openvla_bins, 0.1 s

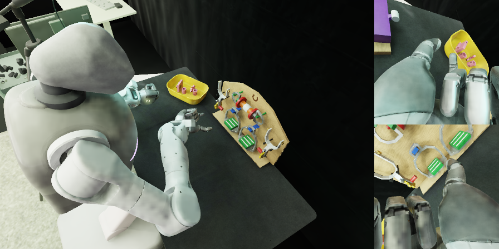R 92 -23 1009, 96 -17 23, 28 70 -66, 90, tips -63 -46 200, -63 -153 199, -27 -79 96, -7 -82 91, 12 -87 82. L -196 -196 1170, 7 -67 74, 98 18 7, 29, tips -51 75 195, -50 113 195, -26 79 97, -7 82 92, 11 86 82. Camera 926, 0 -63 -78

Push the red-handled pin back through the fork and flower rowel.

done
